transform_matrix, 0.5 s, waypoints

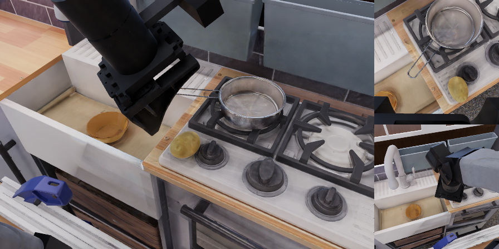R 249 57 57, 38 -20 -90, -52 -85 -3, 43. Camera 11 -155 351, 61 37 -70, 50 -87 -3
matrix: 0.763 -0.524 0.378 0.249 -0.484 -0.851 -0.202 0.057 0.428 -0.029 -0.904 0.057; gripper: 0.043

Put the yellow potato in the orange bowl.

matrix: 0.662 -0.656 0.363 0.252 -0.572 -0.755 -0.321 0.011 0.484 0.005 -0.875 0.075; gripper: 0.056
